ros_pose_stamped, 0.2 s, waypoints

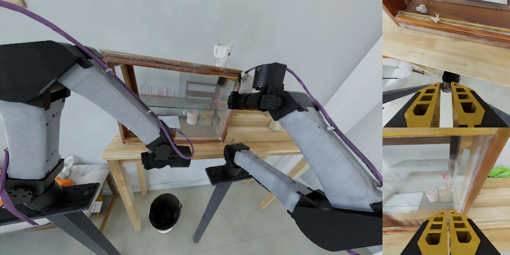R 173 -325 284, 95 -9 -29, -10 -100 0, 0. L 115 20 19, 69 14 -71, 20 -98 0, 14. Camera -246 -9 409, 81 -28 -52, -24 -96 13
right_pose: {position: {x: 0.1735, y: -0.3245, z: 0.2839}, orientation: {x: 0.802, y: -0.040, z: 0.596, w: 0.028}}
right_gripper: {position: 0.0000}
left_pose: {position: {x: 0.1155, y: 0.0202, z: 0.0189}, orientation: {x: -0.921, y: -0.091, z: -0.377, w: 0.037}}
left_gripper: {position: 0.0139}

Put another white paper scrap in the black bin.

right_pose: {position: {x: 0.1735, y: -0.3246, z: 0.2839}, orientation: {x: 0.801, y: -0.040, z: 0.596, w: 0.028}}
left_pose: {position: {x: 0.1189, y: 0.0189, z: 0.0256}, orientation: {x: -0.912, y: -0.089, z: -0.400, w: 0.036}}
left_gripper: {position: 0.0095}
